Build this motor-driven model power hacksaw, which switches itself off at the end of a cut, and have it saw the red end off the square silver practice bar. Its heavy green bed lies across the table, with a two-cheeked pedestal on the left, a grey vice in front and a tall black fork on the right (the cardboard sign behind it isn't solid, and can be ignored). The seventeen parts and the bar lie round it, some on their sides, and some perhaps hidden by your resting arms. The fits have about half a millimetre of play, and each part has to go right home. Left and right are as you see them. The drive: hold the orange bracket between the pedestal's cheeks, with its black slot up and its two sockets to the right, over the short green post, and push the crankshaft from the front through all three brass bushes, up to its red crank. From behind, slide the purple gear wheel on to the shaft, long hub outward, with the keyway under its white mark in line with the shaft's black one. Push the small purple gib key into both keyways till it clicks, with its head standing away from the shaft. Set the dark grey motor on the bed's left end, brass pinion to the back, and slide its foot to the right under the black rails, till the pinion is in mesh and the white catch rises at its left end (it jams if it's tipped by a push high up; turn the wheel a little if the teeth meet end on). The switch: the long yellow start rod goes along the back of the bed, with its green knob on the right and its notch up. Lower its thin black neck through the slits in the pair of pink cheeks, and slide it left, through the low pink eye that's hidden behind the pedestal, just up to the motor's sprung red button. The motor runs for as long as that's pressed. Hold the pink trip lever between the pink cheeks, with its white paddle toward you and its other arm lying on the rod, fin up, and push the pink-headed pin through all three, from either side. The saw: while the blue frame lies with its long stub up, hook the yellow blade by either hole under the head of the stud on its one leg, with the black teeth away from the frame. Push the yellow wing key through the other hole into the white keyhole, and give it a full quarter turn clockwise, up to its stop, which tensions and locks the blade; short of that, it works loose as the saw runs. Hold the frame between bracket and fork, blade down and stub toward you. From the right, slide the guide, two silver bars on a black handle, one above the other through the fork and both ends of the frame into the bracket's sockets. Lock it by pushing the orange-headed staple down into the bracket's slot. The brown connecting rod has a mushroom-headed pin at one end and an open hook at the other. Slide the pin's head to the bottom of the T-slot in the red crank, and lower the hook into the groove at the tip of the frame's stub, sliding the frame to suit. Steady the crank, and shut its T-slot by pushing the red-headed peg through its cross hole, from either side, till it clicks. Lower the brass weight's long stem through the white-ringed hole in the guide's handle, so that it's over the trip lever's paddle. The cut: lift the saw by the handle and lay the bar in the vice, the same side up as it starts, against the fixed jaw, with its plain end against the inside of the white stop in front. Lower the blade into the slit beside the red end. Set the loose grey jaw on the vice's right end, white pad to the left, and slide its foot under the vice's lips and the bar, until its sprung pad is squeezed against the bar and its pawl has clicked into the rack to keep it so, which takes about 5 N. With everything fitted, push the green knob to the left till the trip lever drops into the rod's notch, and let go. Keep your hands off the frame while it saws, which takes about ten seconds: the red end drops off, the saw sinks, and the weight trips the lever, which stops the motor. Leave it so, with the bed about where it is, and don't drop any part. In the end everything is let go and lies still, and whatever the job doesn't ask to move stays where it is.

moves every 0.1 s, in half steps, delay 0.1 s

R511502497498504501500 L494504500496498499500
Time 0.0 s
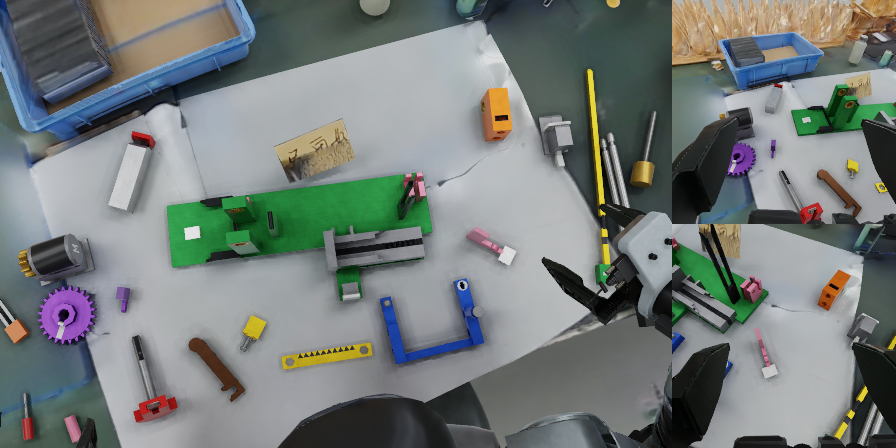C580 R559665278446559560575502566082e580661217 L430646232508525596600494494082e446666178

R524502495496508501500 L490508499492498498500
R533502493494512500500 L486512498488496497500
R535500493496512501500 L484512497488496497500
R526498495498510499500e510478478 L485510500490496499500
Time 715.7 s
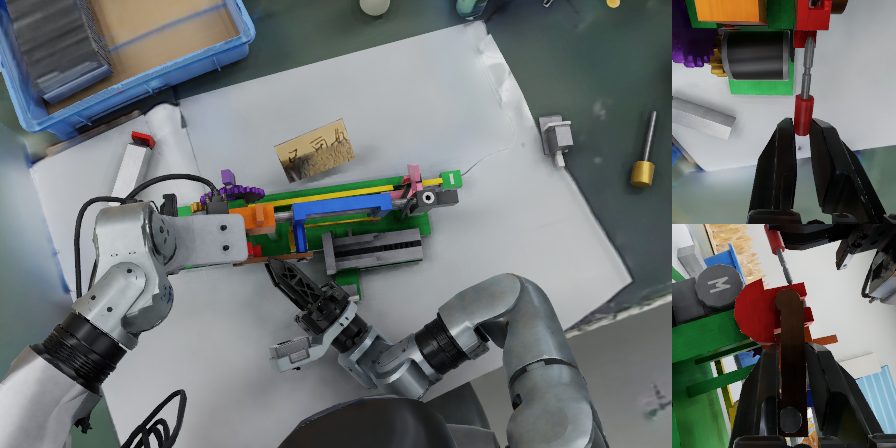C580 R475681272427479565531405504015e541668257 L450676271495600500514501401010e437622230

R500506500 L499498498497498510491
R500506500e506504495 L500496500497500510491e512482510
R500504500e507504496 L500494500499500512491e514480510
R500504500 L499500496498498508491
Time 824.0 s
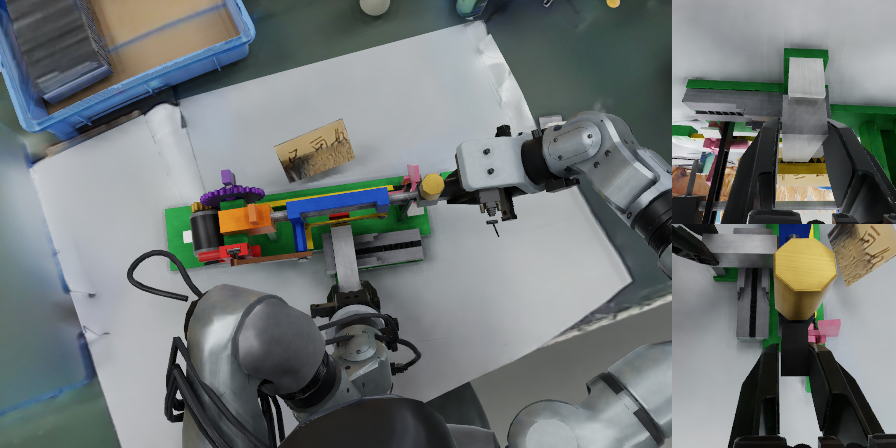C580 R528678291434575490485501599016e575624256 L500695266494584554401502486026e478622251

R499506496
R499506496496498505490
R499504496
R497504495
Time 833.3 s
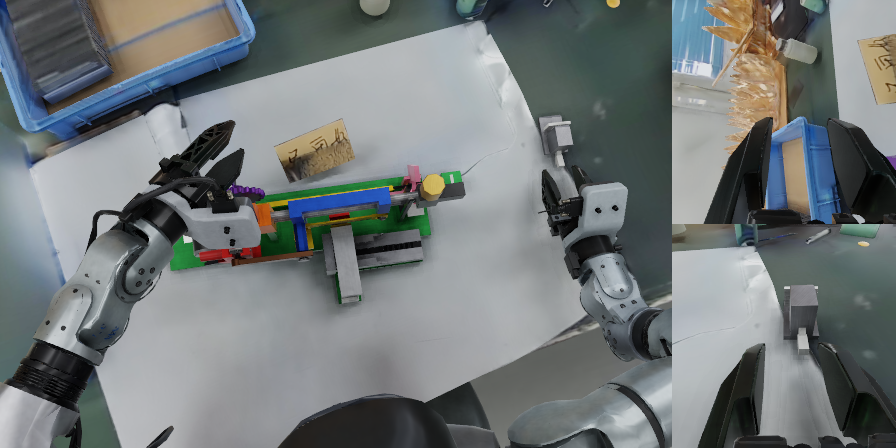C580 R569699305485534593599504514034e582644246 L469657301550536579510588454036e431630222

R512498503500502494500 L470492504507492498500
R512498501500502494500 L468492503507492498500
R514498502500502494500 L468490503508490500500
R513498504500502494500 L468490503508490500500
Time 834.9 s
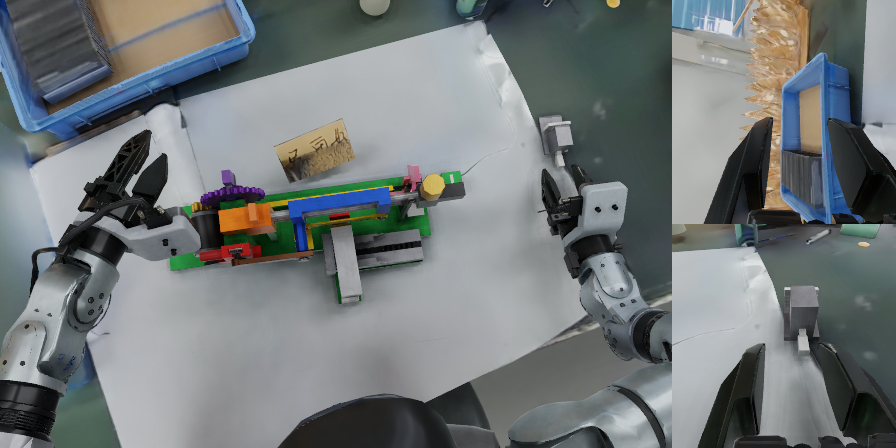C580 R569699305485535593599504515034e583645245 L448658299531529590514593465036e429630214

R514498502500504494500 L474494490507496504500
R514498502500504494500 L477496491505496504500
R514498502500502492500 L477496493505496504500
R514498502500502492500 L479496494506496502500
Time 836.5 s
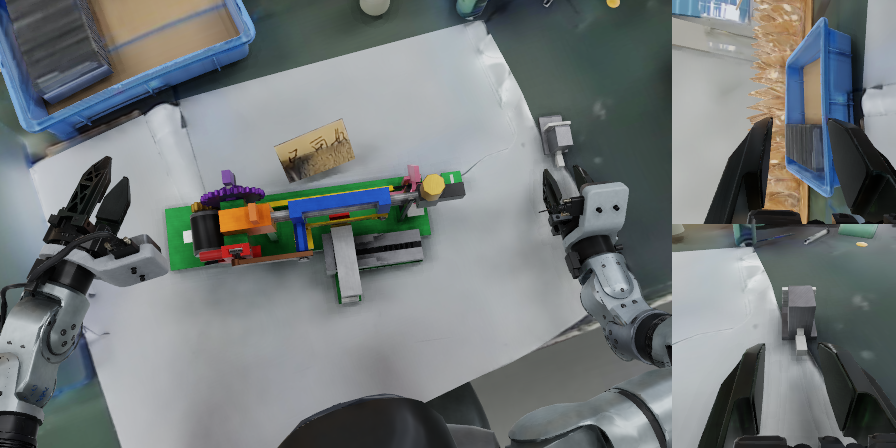C580 R570699305485534593599504514034e583645244 L438660294524527593511595470036e429630208

R512500501500502494500 L493498496
R512500501500502494500 L493496496
R512500501500502494500 L493496496
R512500501500502494500 L493498496502498501500
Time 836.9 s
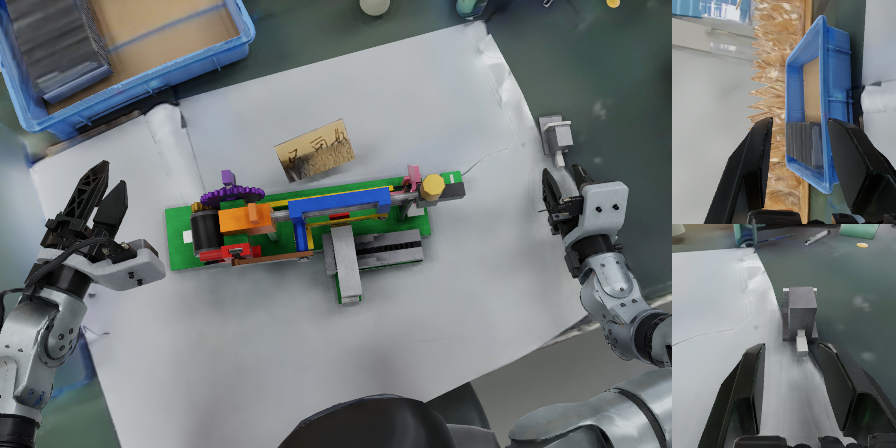C580 R570699305485534593599504514034e583645244 L437661293524526593511595470036e429630208

R512500501500502494500 L493498496
R512500501500502494500 L495496496
R512500501500502494500 L497496497
R512500501500504494500 L498496499
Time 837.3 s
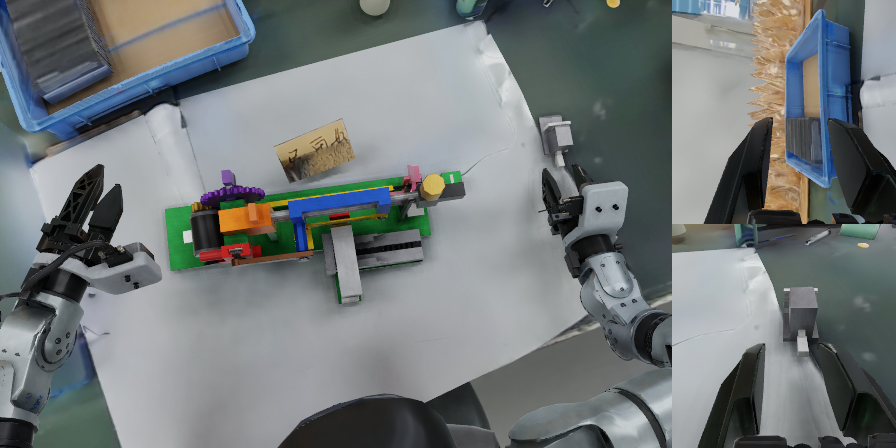C580 R569699305485534593599504515034e583645244 L435661292523527594510595470036e429630207

R512500501500504494500 L500496500
R510500501 L501494502
R508500502 L501494502
R508500502 L501494502
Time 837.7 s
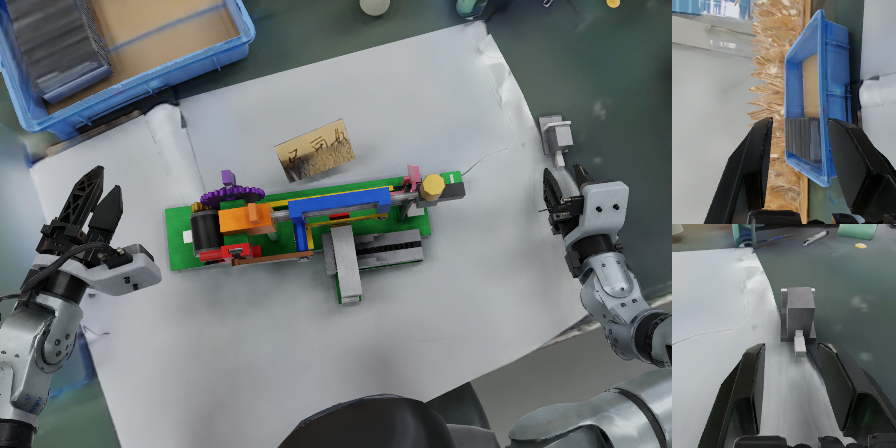C580 R570699306486535593599503514034e583645244 L435661292523527594510595470036e429630207

R508500500 L501494502
R508498502 L501494502
R508498502 L501494502
R508498502 L501494502
R508498502 L501494502
R508498502 L501494502
R506498502 L499494502
L500496500
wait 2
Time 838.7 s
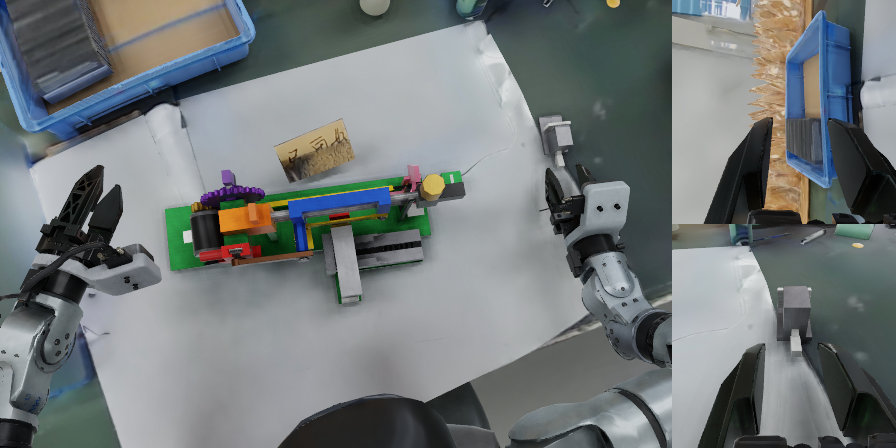C580 R571699306487535593599502513034e583645244 L435661292523526594510595471036e429630207

R501500504
R500500506
R502500509
R502502509500498500500
R499502510
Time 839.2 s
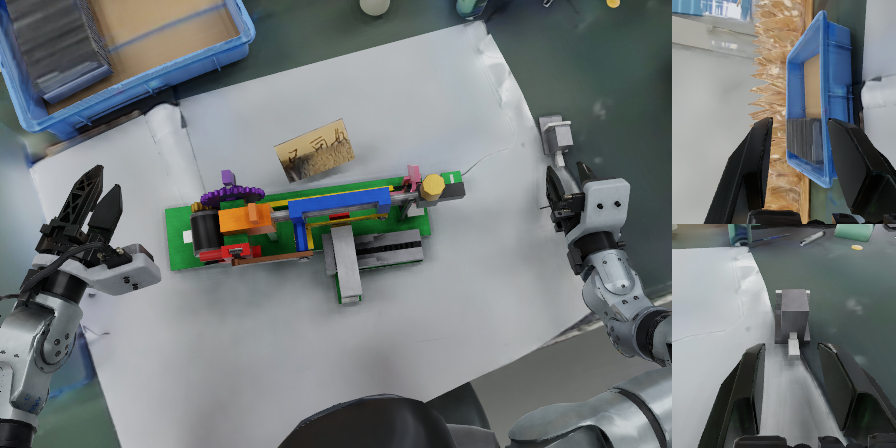C580 R571699306487535593599501514034e583645244 L435661292523526594511595471036e429630207

R501502511
R501502511502500501500
R501504511
R501502511
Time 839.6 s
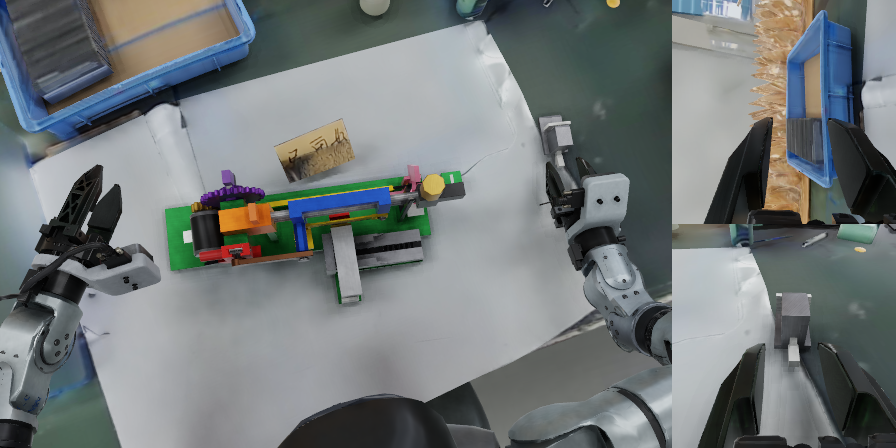C580 R571700308486535593599500515034e583645244 L435661292523526594511595471036e429630207

R501500511
R502502509
R500502508
R499502510
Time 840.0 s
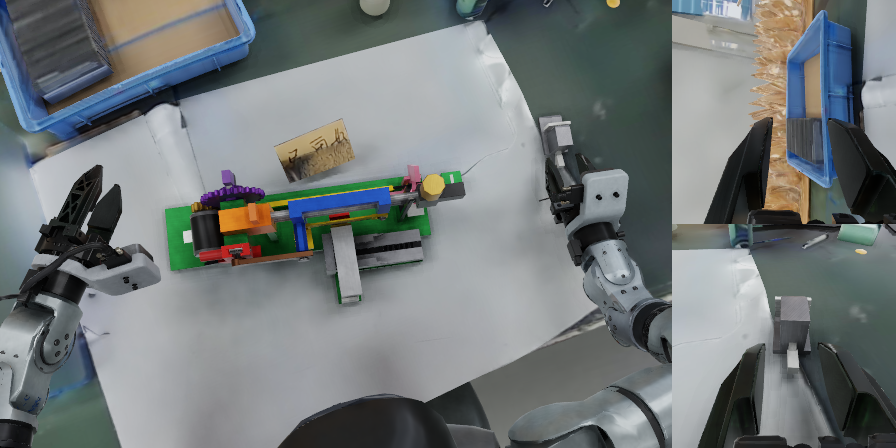C580 R571700309486534593599500515034e582646245 L435661292523526594511595471036e429630207

R499502510
R499504510
R499504510
R499504512
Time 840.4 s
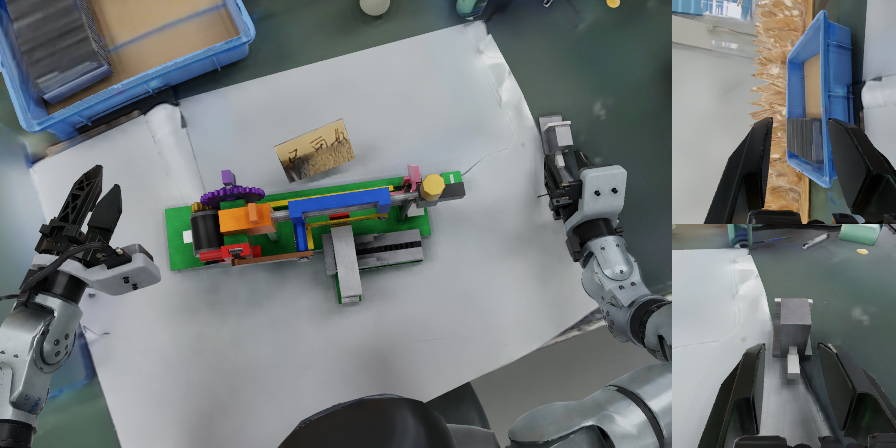C580 R571700311486534593599500515034e582647245 L435661292523526594511595471036e429630207

R499502512e500512494
R499502510e500512494
R499500512
R496500513
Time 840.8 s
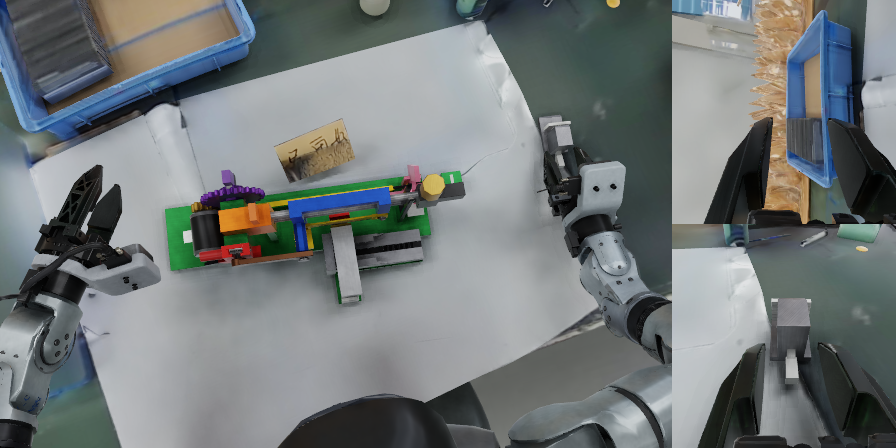C580 R571701312487535593599501514034e582648245 L435661292523526594511595471036e429630207

R497502512
R497500510
R498500508
R497502510
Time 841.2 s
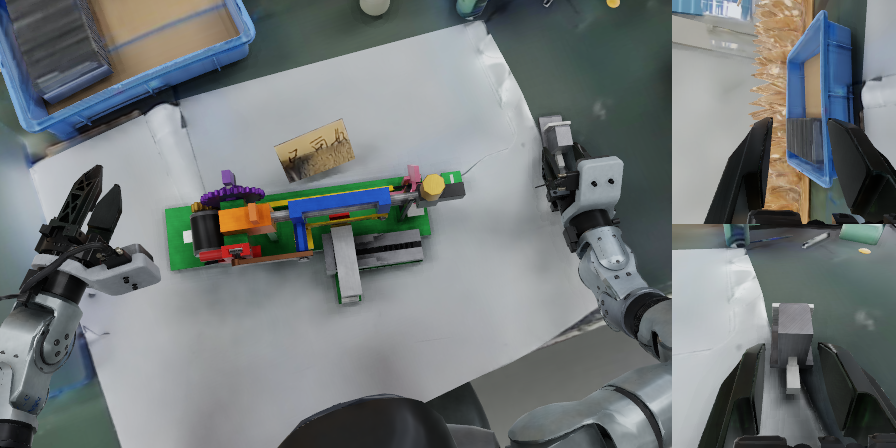C580 R571701314486535593599500515034e581649245 L435661292523526594511595471036e429630207

R497502512
R497502510
R500500508
R500500506
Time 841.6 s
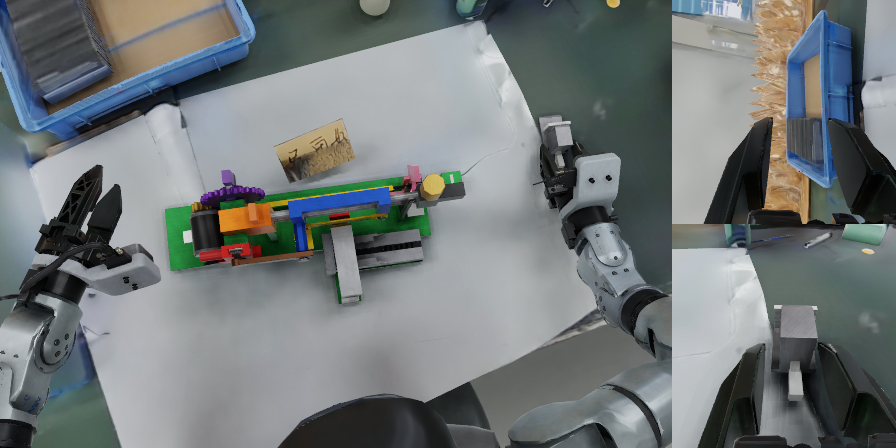C580 R570702315486535593599500515034e581650246 L435661292523526594511595471036e429630207

R499498504
hold
R499498504
R499498504
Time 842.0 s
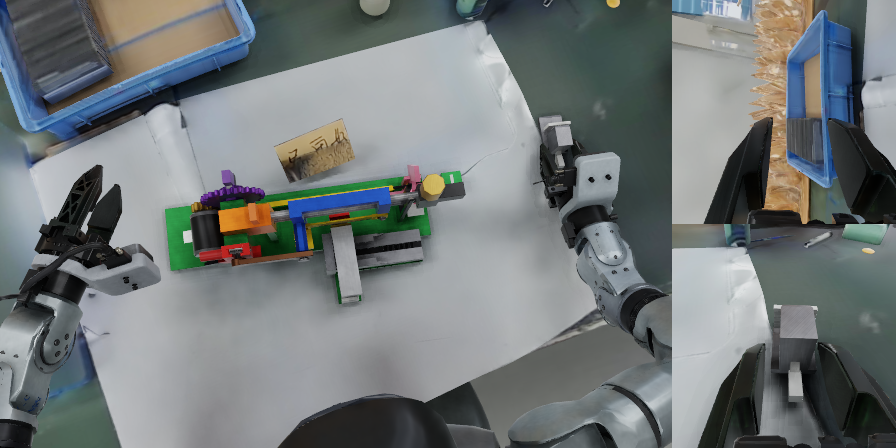C580 R570702315486535593599500515034e580650246 L435661292523526594511595471036e429630207

R501498504
R499498504
R499498504
R499498504
R499498504
R499498504
R499498504
R499498504
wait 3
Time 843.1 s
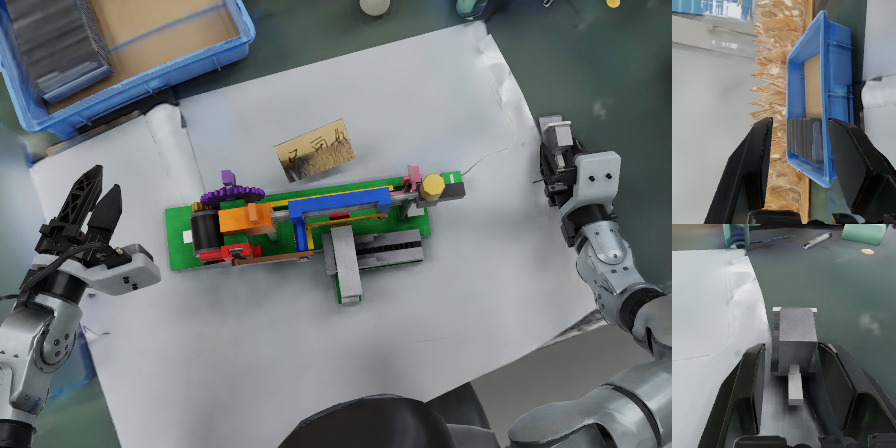C580 R570702315486534593599501515034e580650246 L435661292523526594511595471036e429630207

hold
R500500500500500500466
R500500500500500500466
R498500499500500500481
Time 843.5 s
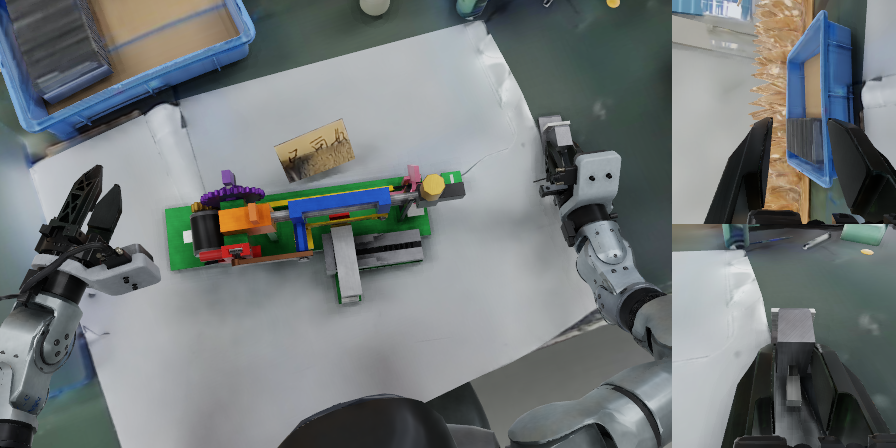C580 R570702316486534593599501515020e580650246 L435661292523526594511595471036e429630207

R498500499500500500481
R498500499500500500481
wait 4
R500482500
R500466500
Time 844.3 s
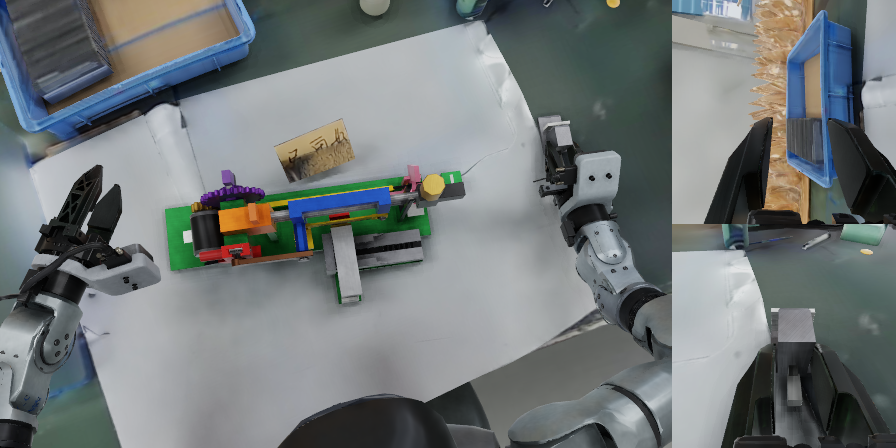C580 R570702316486534593599501514020e581649246 L435661292523526594511595471036e429630207

R506438479500494500490
R514422460502490501490
R502418442503478503490
R479424436502466507490
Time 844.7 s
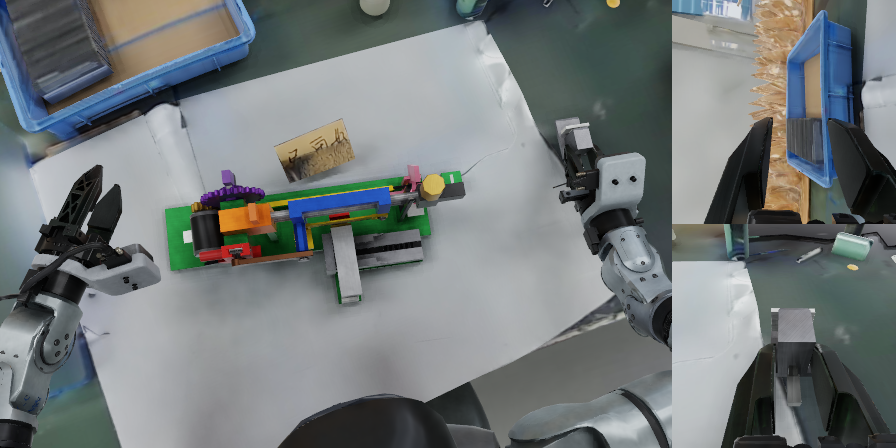C580 R573692310483536592598498519020e584638244 L435661292523526594511595471036e429630207

R473444449503466505490
R475464464503474505490
R481480472501478502490
R487482471500480500490
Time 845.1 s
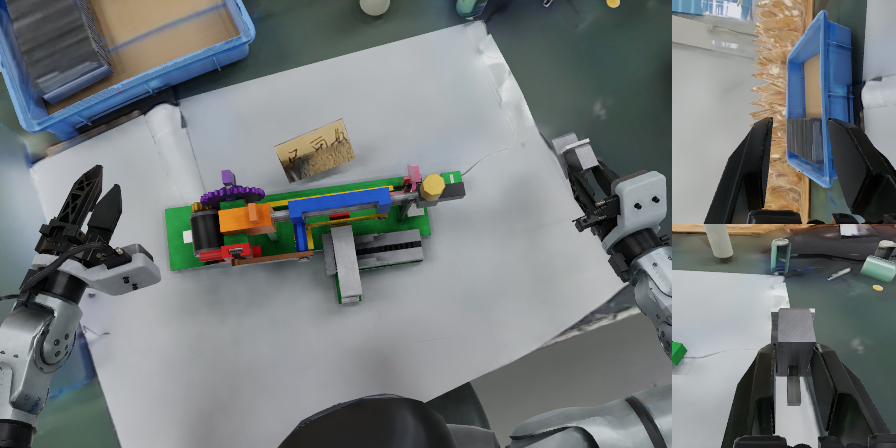C580 R569683302466534587593501536020e585628241 L435661292523526594511595471036e429630207

R493488479501486498490
R492492479500484500490
R486492475500480500490
R485492471501478498490
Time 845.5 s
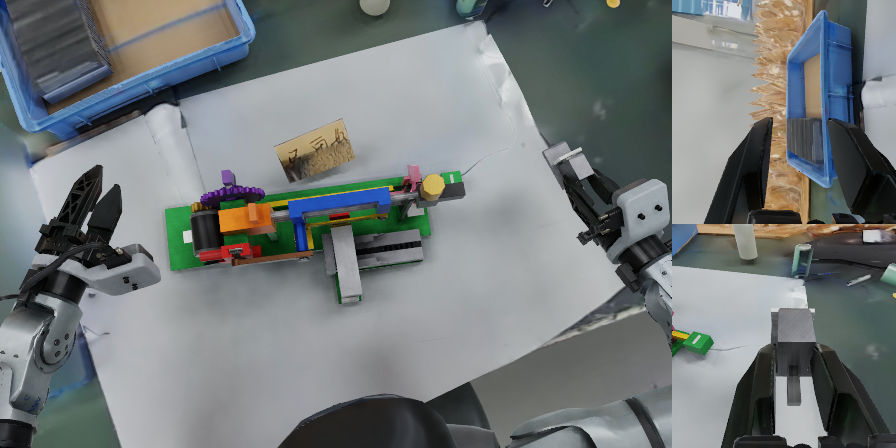C580 R566680298456534583588502547020e585626241 L435661292523526594511595471036e429630207

R489492474501480496490
R487494473501478496490
R483496472499476498490
R481496472499474498490
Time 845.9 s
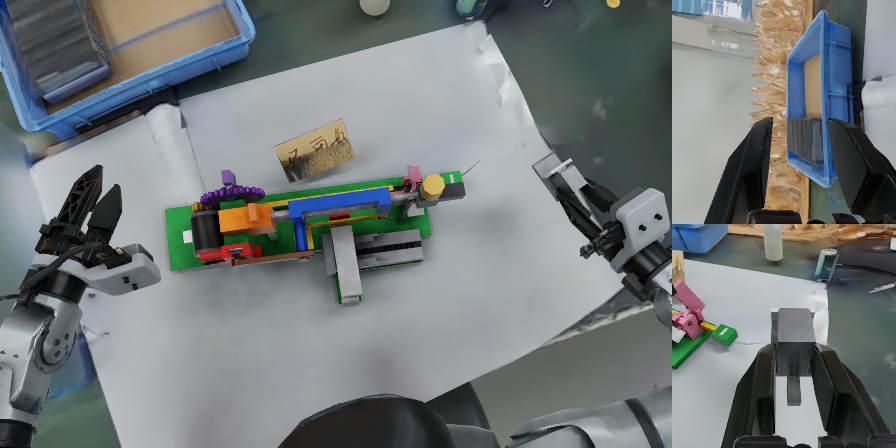C580 R563679294446533577582501557020e585626241 L435661292523526594511595471036e429630207

R486498475499480498490
R486500475499478496490
R482502474499476496490
R479502471499474496490
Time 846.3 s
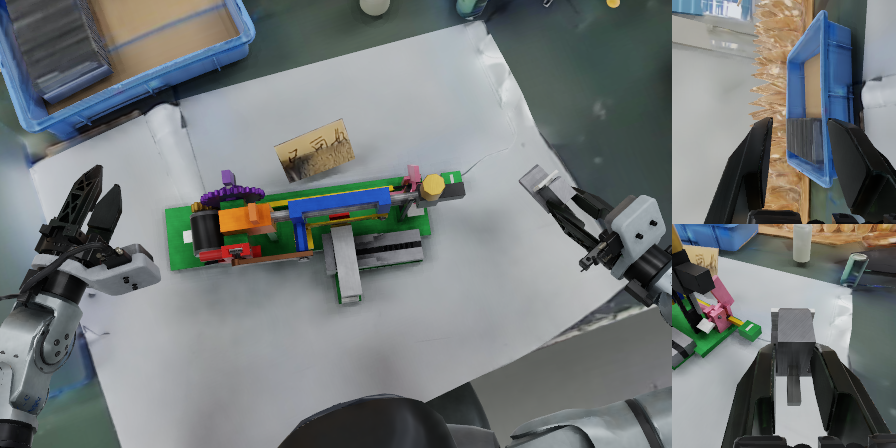C580 R559678291436533569573501568020e585625241 L435661292523526594511595471036e429630207

R484500477501480498490
R481500478501478498490
R479500479501476498490
R474502476500474500490
